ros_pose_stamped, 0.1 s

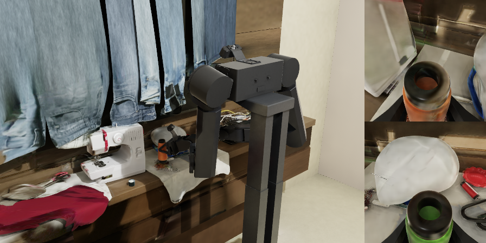R 431 -156 119, 91 25 -34, 26 -97 0, 39. L 477 51 97, 85 36 -38, 40 -92 2, 39. Camera -986 1161 906, 72 -61 -34, -64 -76 0
right_pose: {position: {x: 0.4310, y: -0.1556, z: 0.1187}, orientation: {x: -0.813, y: -0.107, z: -0.567, w: 0.076}}
right_gripper: {position: 0.0392}
left_pose: {position: {x: 0.4771, y: 0.0514, z: 0.0968}, orientation: {x: -0.813, y: -0.173, z: -0.546, w: 0.105}}
left_gripper: {position: 0.0391}

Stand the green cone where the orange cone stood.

right_pose: {position: {x: 0.4313, y: -0.1634, z: 0.1230}, orientation: {x: -0.811, y: -0.107, z: -0.571, w: 0.071}}
right_gripper: {position: 0.0274}
left_pose: {position: {x: 0.5180, y: 0.0680, z: 0.1076}, orientation: {x: -0.804, y: -0.162, z: -0.561, w: 0.112}}
left_gripper: {position: 0.0275}
